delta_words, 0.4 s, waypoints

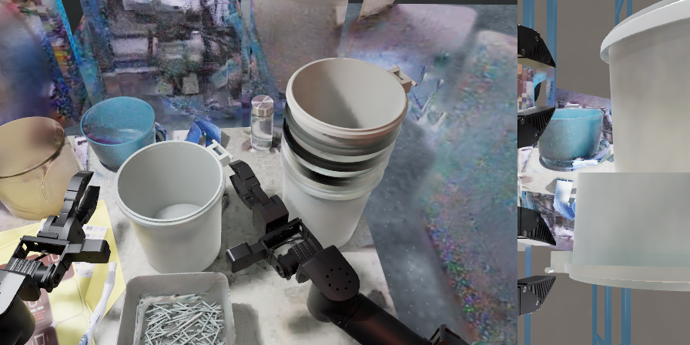R -34 730 643, -51 0 86, 0 -100 0, 39. L -370 761 633, 11 0 99, 0 100 0, 49. Camera 975, 2 75 66, 100 -2 0

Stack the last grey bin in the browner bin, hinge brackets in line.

R left 25 up 1 away 33 tipaway 0 open 1 L right 0 tipaway 0 open 1
